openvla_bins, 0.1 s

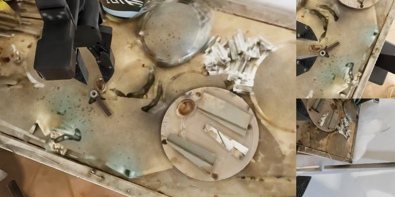R 240 173 492, 13 -60 79, 99 5 -12, 103. L -96 -43 713, 12 52 85, -99 6 10, 31. Camera 707, -12 -28 -95

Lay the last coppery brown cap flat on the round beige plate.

128 128 128 128 128 128 255 129 130 135 130 128 128 74
